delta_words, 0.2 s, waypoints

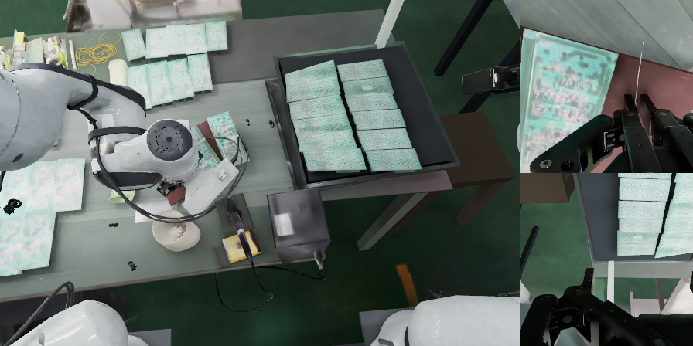R 360 440 368, -1 86 51, -100 4 -8, 88. L -193 811 389, -15 95 26, -63 11 -77, 11. Camera 850, 0 90 44, 100 0 0

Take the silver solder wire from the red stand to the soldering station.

L close 1
